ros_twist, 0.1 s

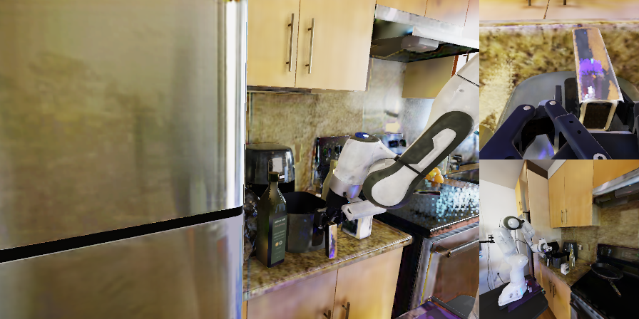R 414 92 103, 29 -1 -96, 2 100 -1, 56. Camera -168 653 507, 90 -37 -22, -38 -93 1

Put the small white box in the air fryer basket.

twist: {linear: {x: 0.000, y: 0.000, z: 0.000}, angular: {x: 0.00, y: 0.00, z: 0.00}}
gripper: {position: 0.056}
